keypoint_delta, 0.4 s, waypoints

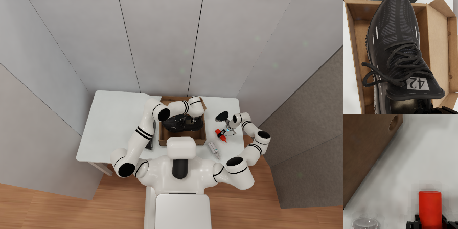R 383 1306 523, -8 99 6, 83 3 56, 35. L 152 1072 552, 9 95 30, 4 -30 95, 6. Camera 1329, 1 88 47, 100 -2 0

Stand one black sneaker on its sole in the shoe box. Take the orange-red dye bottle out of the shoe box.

R502500500506500505493500496 L500500500500501494501498505
